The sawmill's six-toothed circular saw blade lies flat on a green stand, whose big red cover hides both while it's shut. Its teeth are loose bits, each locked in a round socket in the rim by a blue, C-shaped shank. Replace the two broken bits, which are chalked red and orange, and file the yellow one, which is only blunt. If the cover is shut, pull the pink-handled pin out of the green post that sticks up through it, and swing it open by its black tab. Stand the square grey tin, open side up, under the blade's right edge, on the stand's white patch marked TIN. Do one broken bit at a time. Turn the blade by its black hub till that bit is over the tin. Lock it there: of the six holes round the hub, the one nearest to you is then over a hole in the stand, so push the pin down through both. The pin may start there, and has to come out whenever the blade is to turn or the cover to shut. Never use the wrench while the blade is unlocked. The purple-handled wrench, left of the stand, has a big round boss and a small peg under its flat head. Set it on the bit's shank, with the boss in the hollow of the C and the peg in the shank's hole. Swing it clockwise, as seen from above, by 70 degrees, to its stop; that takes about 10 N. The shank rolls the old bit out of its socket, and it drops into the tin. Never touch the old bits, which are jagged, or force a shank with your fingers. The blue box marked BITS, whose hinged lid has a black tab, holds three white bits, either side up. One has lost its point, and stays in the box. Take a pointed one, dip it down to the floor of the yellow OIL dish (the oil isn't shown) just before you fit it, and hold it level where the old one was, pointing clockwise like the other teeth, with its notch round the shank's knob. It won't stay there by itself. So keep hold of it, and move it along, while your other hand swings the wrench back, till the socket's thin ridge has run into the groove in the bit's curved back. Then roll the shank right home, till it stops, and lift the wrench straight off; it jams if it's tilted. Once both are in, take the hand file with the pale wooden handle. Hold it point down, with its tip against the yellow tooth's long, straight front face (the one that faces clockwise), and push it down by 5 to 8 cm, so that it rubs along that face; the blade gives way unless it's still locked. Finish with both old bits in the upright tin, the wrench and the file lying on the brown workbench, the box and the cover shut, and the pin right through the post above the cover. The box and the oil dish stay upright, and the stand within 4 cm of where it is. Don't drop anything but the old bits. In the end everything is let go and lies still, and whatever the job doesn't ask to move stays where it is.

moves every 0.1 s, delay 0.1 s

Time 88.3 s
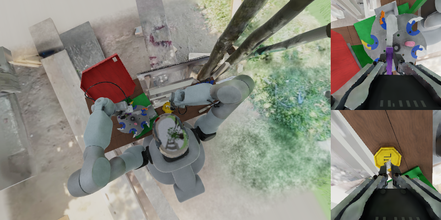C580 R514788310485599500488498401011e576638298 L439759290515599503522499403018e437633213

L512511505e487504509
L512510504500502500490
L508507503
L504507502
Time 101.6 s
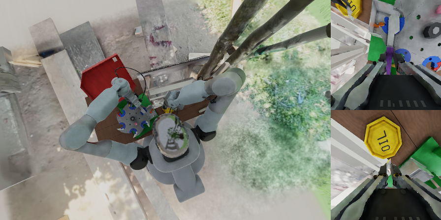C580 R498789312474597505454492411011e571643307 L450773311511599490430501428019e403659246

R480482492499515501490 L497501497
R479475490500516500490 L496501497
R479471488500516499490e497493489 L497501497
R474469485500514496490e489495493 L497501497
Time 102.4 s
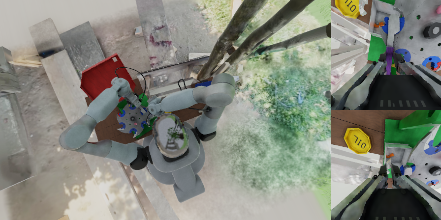C580 R481772299486598511420496440011e558637298 L450773311511599490430501428019e403659246

R483496489499503498490 L497500497
R487501493 L497501498
R490504497e490513521 L497501498
R493505497500501500490e494517528 L497501497
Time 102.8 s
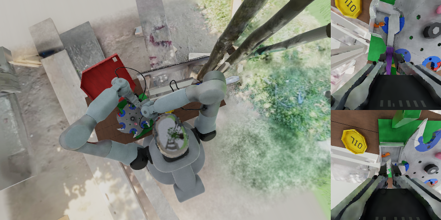C580 R476771297490599512418499443011e551640302 L450773311511599490430501428019e403659246

R495503496 L497501497
R496503497 L497501498
R496503499e497513517 L497501498
R496504499e496516522 L497500497
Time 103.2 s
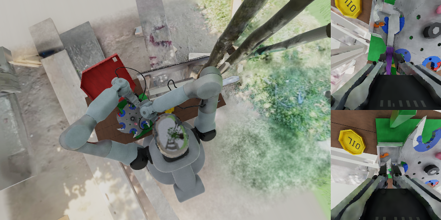C580 R475773296490599512417499444011e550644309 L450773311511599490430501428019e403659246

R495504497 L497500497
R496504498 L497501498
R497502499e497512514 L497501498
R498501499e499512514 L497501497
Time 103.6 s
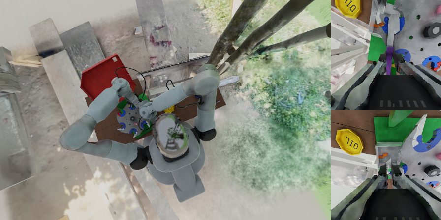C580 R474774296490599512418499443011e548648314 L450773311511599490430501428019e403659246

R498500498 L497501497
L497501498
L497501498
L497500497
L497501497
L497501498
L497501498
L497501497
L497501497
L497501498
L497501498
L497500497
R499501499 L497500497
R498503499 L497501498
R498504499e495512512 L497501498
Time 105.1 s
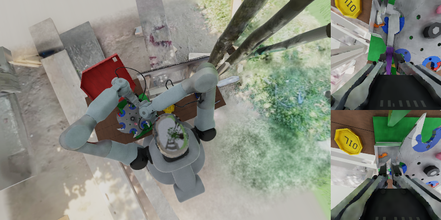C580 R473775295490599512418498443011e548651318 L450773311511599490430501428019e403659246

R498504498500501499490e496515515 L497501497
R497502497 L497501497
R496501498 L497501498
R498501499 L497501498
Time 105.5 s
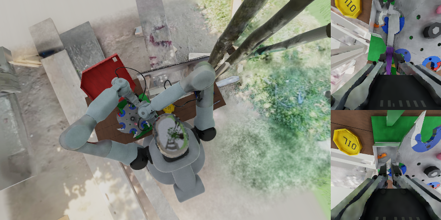C580 R472776295491599512417499444011e546655321 L450773311511599490430501428019e403659246

R498501498e500512512 L497501497
R498501499e500515514 L497501497
R498502497 L497501498
R498501498 L497501498
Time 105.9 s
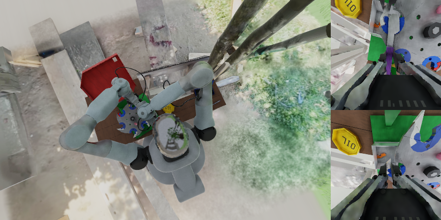C580 R471776295491599512417499444011e545659324 L450773311511599490430501428019e403659246

R498501499e500509508 L497500497
Re500509508 L497500497
L497501498
L497501498
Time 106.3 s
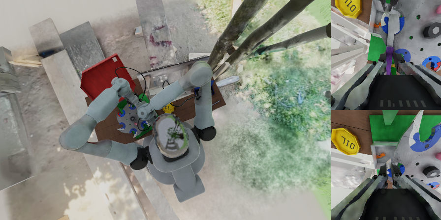C580 R471776295491599512417499444011e545661326 L450773311511599490430501428019e403659246

L497501498
L497501498
L497500497
L497500498
L497501498
L497501498
L497500498
L497500498
L497501498
L497501498
R500501500499496501490 L495500495499496501490
R500501501499493500490 L493500493498493501490
R501501501500492500490 L492501492498492501490
R500500502500491500490e506511510 L492501492499492501490
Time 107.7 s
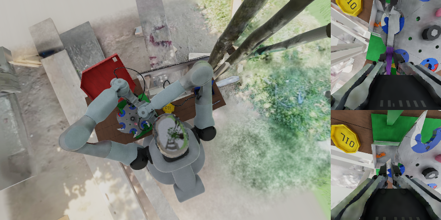C580 R471776295490599511421499439011e546662328 L449773310511599491435500424019e403658245

R500500502499491500490e507514512 L492501492499491501490
R500501501499492500490 L493501492499491501490
R500501501500492500490 L494501492499492501490
R500500501500492501490 L494501492499492501490
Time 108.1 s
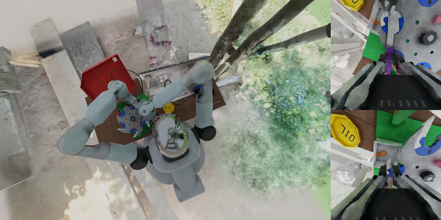C580 R471776296489599510430499429011e549665331 L447773308512599492445500416019e402658241

R500500502500492501490 L494501492499491501490
R500500502499491500490e506510508 L494501492499491501490
R500500501499491500490e506511508 L495501492499492500490
R500500501500492500490 L495501491499492500490
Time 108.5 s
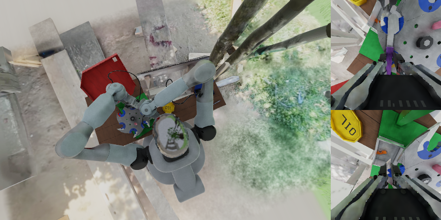C580 R471776297487599508440499420011e551668333 L446773306513599493456500410019e401658237

R500500501500492500490 L495501491499491501490
R500500501500492500490 L496501491499491501490
R500500501499492500490 L496501491499492501490
R500500501499491500490e506512508 L496501491499492500490
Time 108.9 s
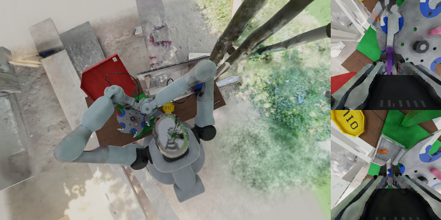C580 R471776298487599507450499414011e553670334 L445773304514599495467500405018e400658233

R500500502500492500490e505513508 L497501491499491500490
R499500501500492500490 L497501491499491501490
R500500501500492500490 L497501491499492501490
R500500501499492500490 L497501491499492500490
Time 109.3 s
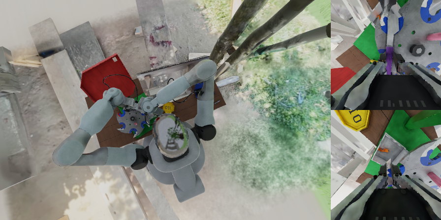C580 R471776299486599505461499408011e555674337 L444773302514599497479500402018e399658229

R499500502499491500490 L498501491499491500490
R499500502500492500490 L498501491499491501490
R500500501500496500490 L498501493499495501490
L499501496
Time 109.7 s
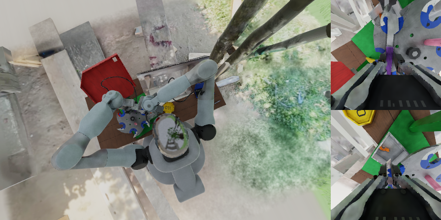C580 R470776300486599503472499404011e556676338 L443773299514599498491500400018e398658226

R500500499500500500514 L499501496
R500500499500500500508 L499501496
R500500500500500500505 L499501496
L499501497
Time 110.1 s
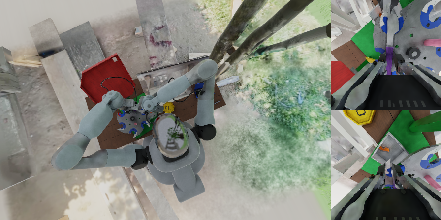C580 R470776300485599503472499404018e556676338 L443773299514599498491500400018e398658226

L499501497
L499501496
R501493500 L499501496
R501485500 L499501497
R507481505500500500507 L499501497
R514481509501500500507 L499501496
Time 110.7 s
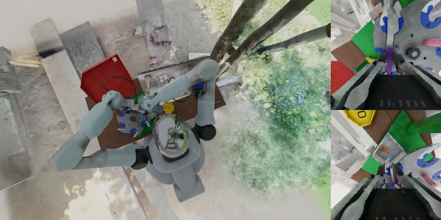C580 R471773300486599502473498404019e559675337 L443773299514599498491500400018e398658225

R523484511501500500520 L499500495499497500490
R525487510501500500517e535503499 L499500493499495500490
R523490509500500500511e531505499 L499500493499495500490
R514495504 L499500495499497500490
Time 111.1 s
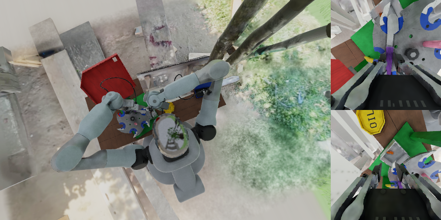C580 R479767304486599503472499404037e569673336 L443773298514599499496500400018e398658224

R506498501 L499500494499495500490
L499501492499492500490
L499501491499491501490
L500501491499491501490
